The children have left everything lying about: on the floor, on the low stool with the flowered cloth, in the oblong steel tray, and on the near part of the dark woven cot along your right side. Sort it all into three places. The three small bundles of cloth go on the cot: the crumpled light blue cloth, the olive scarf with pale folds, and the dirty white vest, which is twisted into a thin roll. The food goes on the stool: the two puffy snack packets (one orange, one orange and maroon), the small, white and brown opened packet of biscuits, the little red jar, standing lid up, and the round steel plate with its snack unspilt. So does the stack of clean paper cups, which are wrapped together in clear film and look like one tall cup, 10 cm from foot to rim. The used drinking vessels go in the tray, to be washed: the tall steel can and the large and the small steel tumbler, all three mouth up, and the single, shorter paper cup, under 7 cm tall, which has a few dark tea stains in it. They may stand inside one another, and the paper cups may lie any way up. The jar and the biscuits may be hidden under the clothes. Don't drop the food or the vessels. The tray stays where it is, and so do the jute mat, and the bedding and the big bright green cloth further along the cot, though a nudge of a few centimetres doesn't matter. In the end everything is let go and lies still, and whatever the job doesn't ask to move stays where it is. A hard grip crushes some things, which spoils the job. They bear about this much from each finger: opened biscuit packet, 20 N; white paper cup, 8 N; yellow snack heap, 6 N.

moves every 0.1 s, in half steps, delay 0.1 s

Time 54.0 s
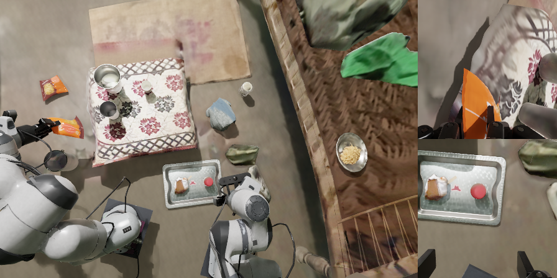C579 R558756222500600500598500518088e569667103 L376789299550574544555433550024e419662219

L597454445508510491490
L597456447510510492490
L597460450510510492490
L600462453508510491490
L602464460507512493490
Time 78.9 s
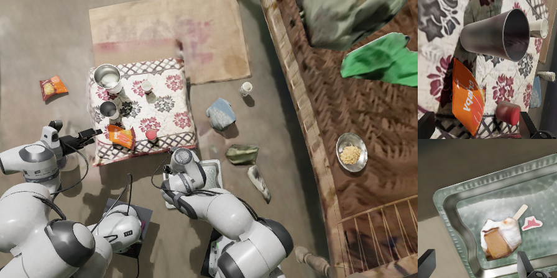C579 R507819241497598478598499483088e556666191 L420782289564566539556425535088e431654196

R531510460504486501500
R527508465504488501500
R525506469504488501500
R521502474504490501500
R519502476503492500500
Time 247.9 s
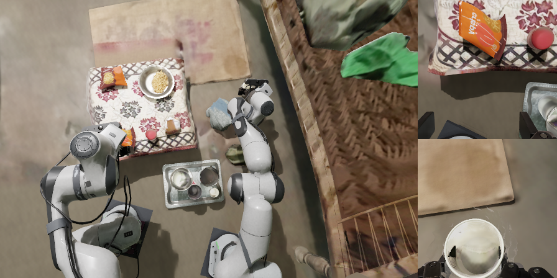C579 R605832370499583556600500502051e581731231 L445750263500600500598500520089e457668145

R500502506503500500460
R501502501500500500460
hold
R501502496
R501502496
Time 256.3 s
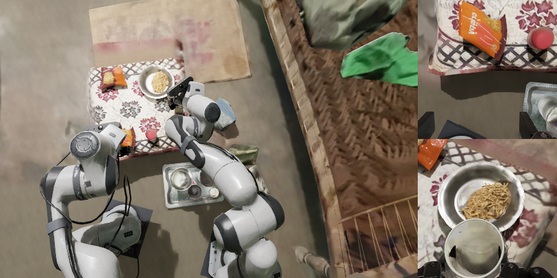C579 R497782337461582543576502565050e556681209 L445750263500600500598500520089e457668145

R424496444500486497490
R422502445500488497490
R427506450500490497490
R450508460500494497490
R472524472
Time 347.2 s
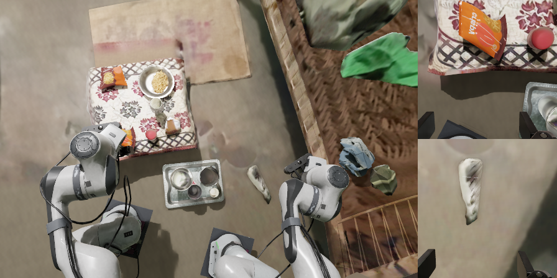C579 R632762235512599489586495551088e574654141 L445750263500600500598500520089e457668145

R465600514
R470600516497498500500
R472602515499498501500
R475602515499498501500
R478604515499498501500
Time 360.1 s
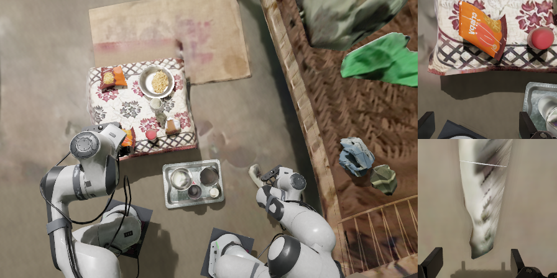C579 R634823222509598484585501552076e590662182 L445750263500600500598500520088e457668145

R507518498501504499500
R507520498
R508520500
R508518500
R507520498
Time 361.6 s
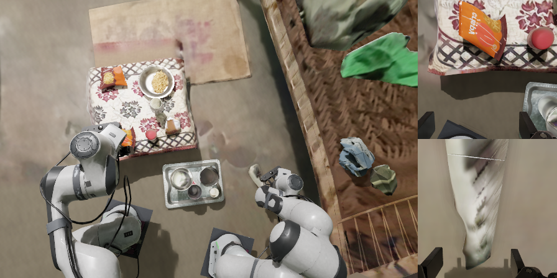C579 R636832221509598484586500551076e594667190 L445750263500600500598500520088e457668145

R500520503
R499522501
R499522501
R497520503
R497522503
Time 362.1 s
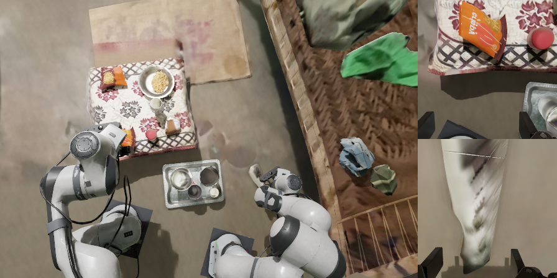C579 R637835220510598484586500551076e595670193 L445750263500600500598500520088e457668145

R496522504
R496522504
R496522504
R496522504
R496520504
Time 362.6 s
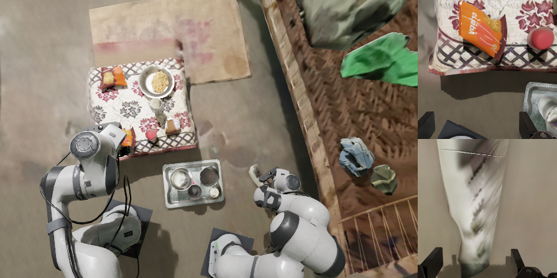C579 R637839220510598483586500551076e596672196 L445750263500600500598500520088e457668145

R496522504
R495524506
R493522505
R493522505
R493524505
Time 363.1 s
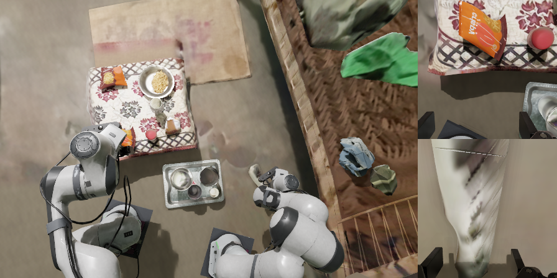C579 R637842220510598483586500551076e598674198 L445750263500600500598500520088e457668145

R493522505
R493522505501506501500
R495522506501506501500
R495520506
R495522506
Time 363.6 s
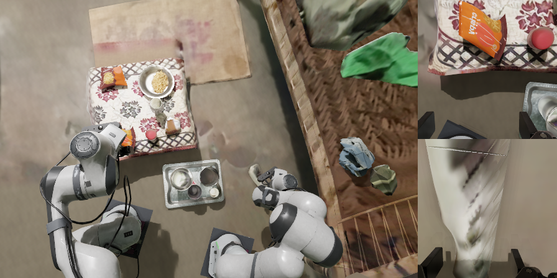C579 R638845220510598483586500550076e599677201 L445750263500600500598500520088e457668145

R493524505
R493522505
R490524505
R492524506
R492522506
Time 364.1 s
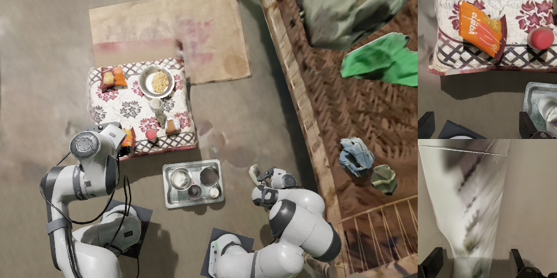C579 R638848220510598483586500550076e599680203 L445750263500600500598500520088e457668145

R493522505
R493524505
R493522505
R490522505
R500500500500500500500
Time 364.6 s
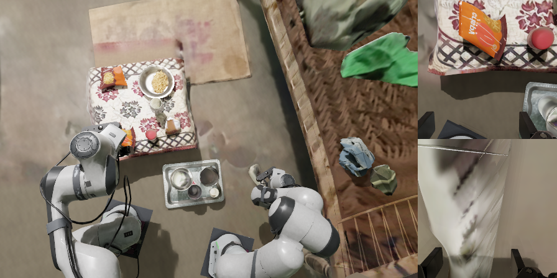C579 R638850220510598483587500550076e600682205 L445750263500600500598500520088e457668145

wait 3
R500506500
R500510500
R500510500500500500460
R500510500500500500460
R500510500500500500460
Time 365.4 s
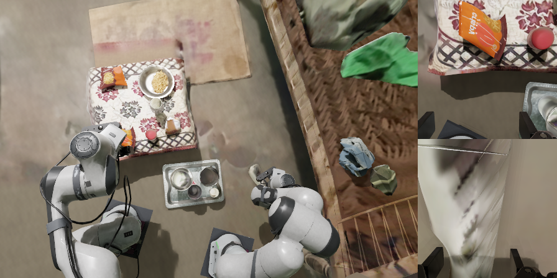C579 R637849220510598482586500550063e600681205 L445750263500600500598500520088e457668145

R503510500500500500460
R500500500
hold
hold
R500500500500500500514
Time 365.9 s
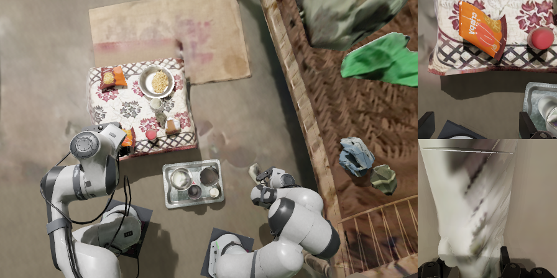C579 R637849220510598482586500550054e599680204 L445750263500600500598500520088e457668145

hold
hold
R500500500500500500494
R499500499500500500486
R497500497500500500488
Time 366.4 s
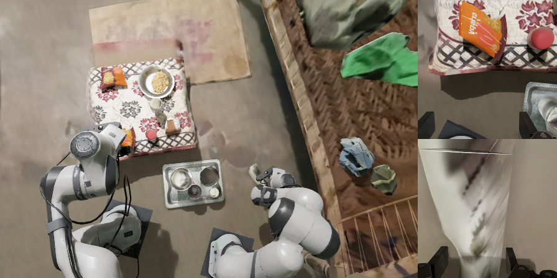C579 R637849221510598482586500551055e599680204 L445750263500600500598500520088e457668145

hold
hold
hold
hold
hold
R497494497500500500460
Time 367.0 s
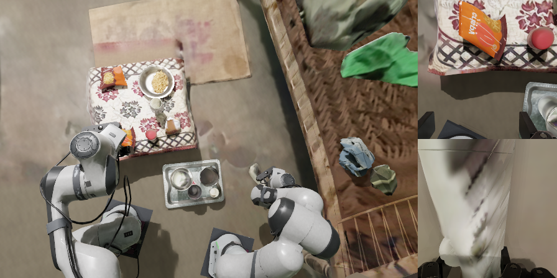C579 R637849221510598482586500551054e599680204 L445750263500600500598500520088e457668145

R497488497500500500460
R497472497500500500460
R497456497
R497426497
R496398496
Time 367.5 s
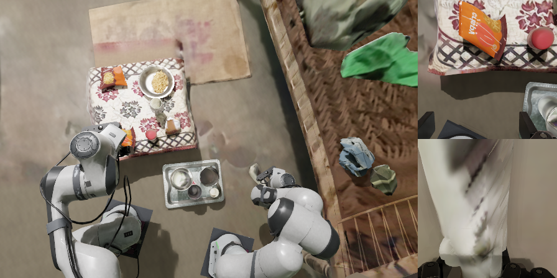C579 R638847221511598482586499551054e598678202 L445750263500600500598500520088e457668145

R494372497
R491356495
R490350491
R487348488
R487360485
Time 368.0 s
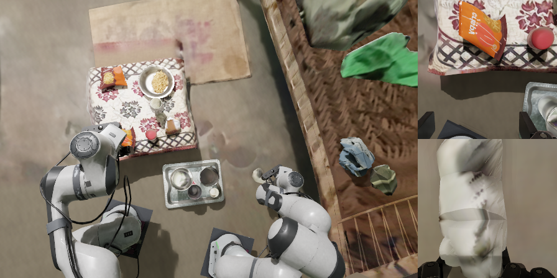C579 R639827222511598482587500549054e592666188 L445750263500600500598500520088e457668145

R487370485
R488398486
R491422486
R492448488
R495468487
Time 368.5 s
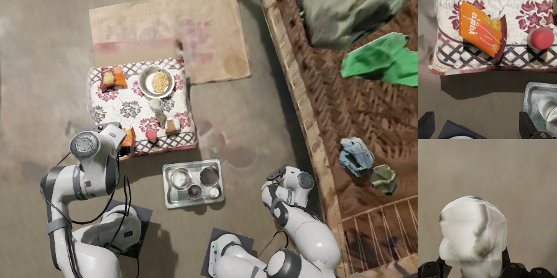C579 R637811222510598482587500549054e587658172 L445750263500600500598500520088e457668145

R497478489
R499482489
R501482490
R502482491
R503482494
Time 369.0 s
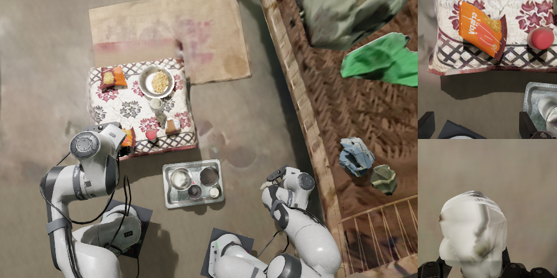C579 R637811221510598482587500550054e586657170 L445750263500600500598500520088e457668145

R501486496
R500490497
R500496497
hold
hold
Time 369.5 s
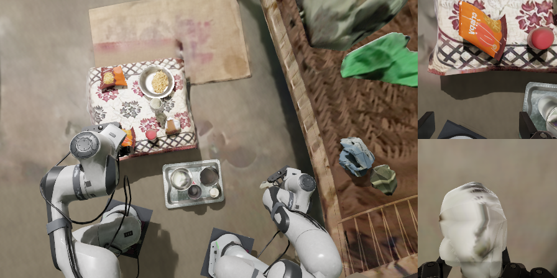C579 R637808220510598483586500551054e586656167 L445750263500600500598500520088e457668145

R503504500
R503504500
R504504501
R504504501
R504504501
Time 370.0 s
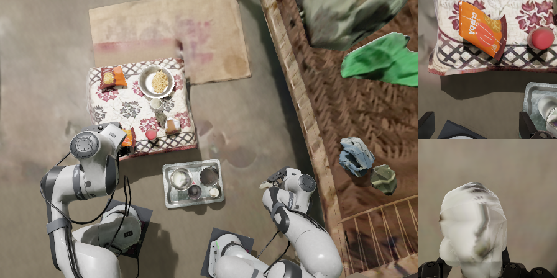C579 R637808220510598483586500551054e586656167 L445750263500600500598500520088e457668145

R501504501
R501504501
R500504503
R500504503
R500504503
R502502504
R502502504
R503500506
R503500506
R503500506
R503500506
R502500504
hold
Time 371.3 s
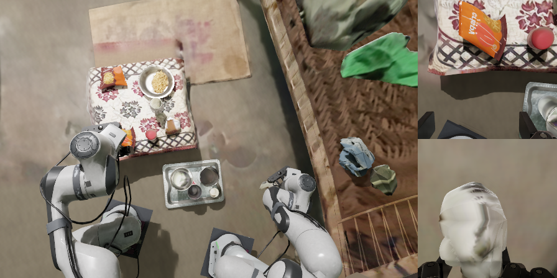C579 R637809220510598482586500551054e586656167 L445750263500600500598500520088e457668145

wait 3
R497490500
R497478500
R486450506
R475424510
R458392519497502503490
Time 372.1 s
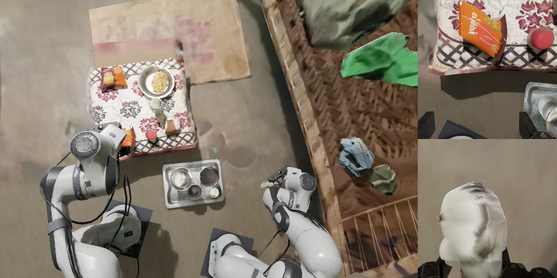C579 R637806222511598482586500551054e584656165 L445750263500600500598500520088e457668145

R445372525497504506490
R433362531499518510490
R427362536499530513490
R428364537498540517490
R432368538497546519490
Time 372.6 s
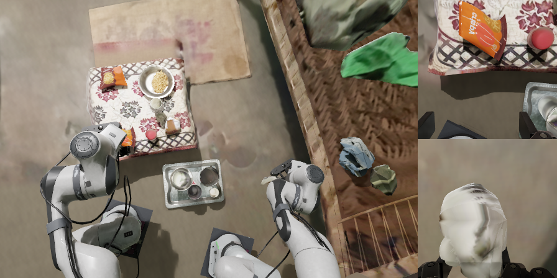C579 R630784229505598480590504543054e580653154 L445750263500600500598500520088e457668145

R438370541497550521490
R444372544497552521490
R451374545498552523490
R455374546498552523490
R462376547500552524490
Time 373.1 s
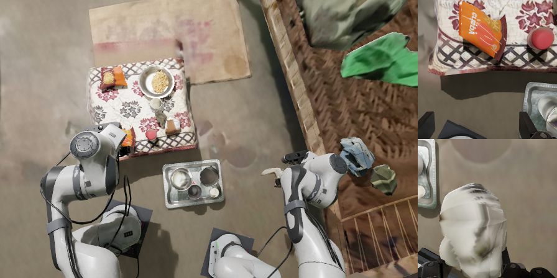C579 R622759238487597482598515511054e578653150 L445750263500600500598500520088e457668145

R467378548500554524490
R477382546500554524490
R484386547501554523490
R492390550501554523490
R495392553503554524490
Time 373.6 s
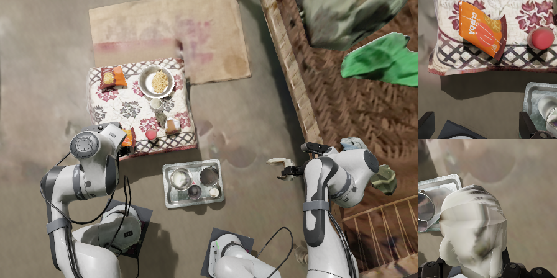C579 R620740246473596491595525483054e578653150 L445750263500600500598500520088e457668145

R500394554504554522490
R504396555504554520490
R508396553504554520490
R511398553505554518490
R517400556504554517490
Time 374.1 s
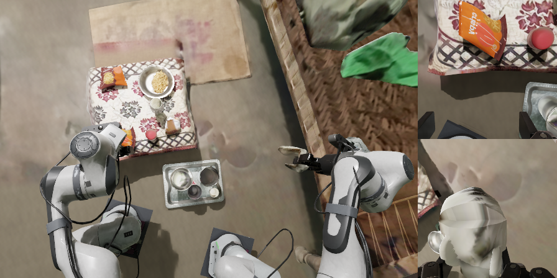C579 R623721256465593508582535454054e580653152 L445750263500600500598500520088e457668145

R521402557505554515490
R527404560503554514490
R531408561505554513490
R537412563503554511490
R544418567505554510490
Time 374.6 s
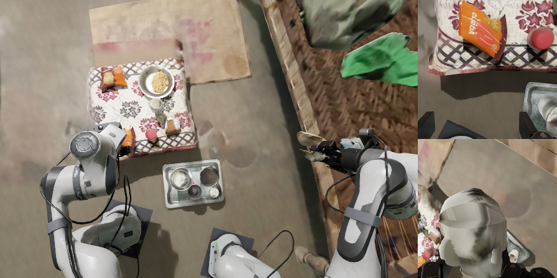C579 R631703266467591525561541432054e581654155 L445750263500600500598500520088e457668145

R548426569505550507490
R551434568505548507490
R554444568503546506490
R556448570503546506490
R558456570502546504490
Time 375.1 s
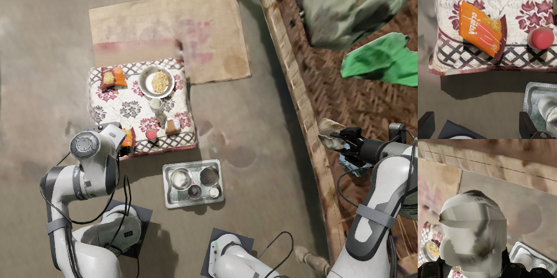C579 R642691276477590536537543418054e583655160 L445750263500600500598500520088e457668145

R561460569502546504490
R566466571500544503490
R570472569499544501490
R572482569499544501490
R575488569497542500490
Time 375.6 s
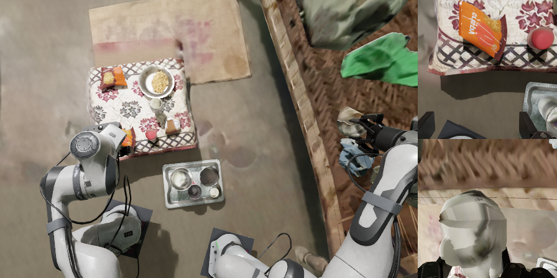C579 R654685287488590543514544411054e588657169 L445750263500600500598500520088e457668145

R578498569496542499490
R579504567494542497490
R579514567494542497490
R578520566494542497490
R576528562494540497490
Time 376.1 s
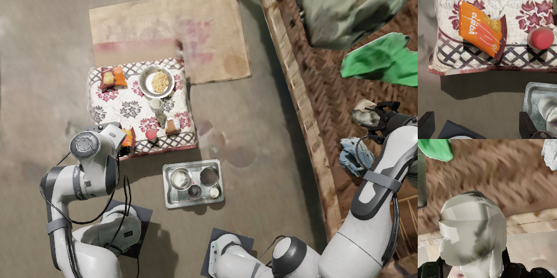C579 R669687297500590543491543410054e594663181 L445750263500600500598500520088e457668145

R575532560494540497490
R571538559494538497490
R569544558494538497490
R565550557494536497490
R562554554494534497490
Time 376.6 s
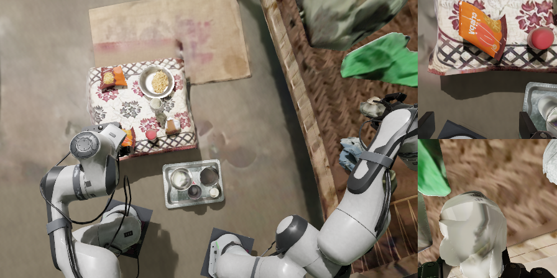C579 R683695305509592539471540413054e601672193 L445750263500600500598500520088e457668145

R558560553496534496490
R553562551496532496490
R546566547496524496490
R542570543497516497490
R536574538497510497490
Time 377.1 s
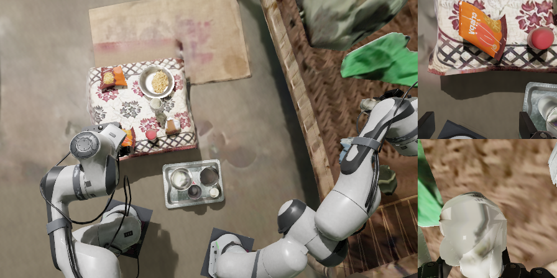C579 R695710313517592534457538418054e607683202 L445750263500600500598500520088e457668145

R530578535499506499490
R516576530
R504570525
R492558520
R484550512
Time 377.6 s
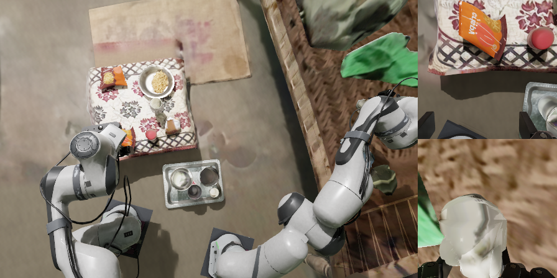C579 R701723316519592533456538419054e610689206 L445750263500600500598500520088e457668145

R475542510
R472536507
R469530504
R469524501
R467516500
